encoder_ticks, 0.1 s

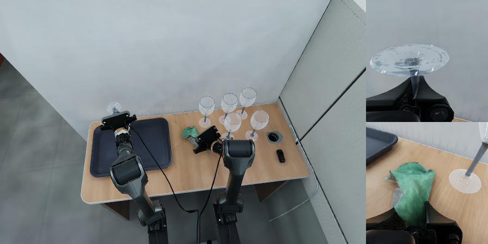R joints -11 107 -30 -53 -39 20, 361 -91 21, 66 42 -62, 52 -85 -2, 29. L joints 17 100 -45 6 -41 -3, 463 302 197, 96 26 -14, 26 -97 -1, 7. Camera -173 26 1047, 54 -4 -84, -11 -99 -3
1926,3268,1710,1447,1605,2276,29,2247,3181,1530,2115,1587,2012,7

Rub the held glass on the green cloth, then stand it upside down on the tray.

1931,3266,1706,1446,1619,2283,0,2265,3211,1487,1834,1606,2193,0
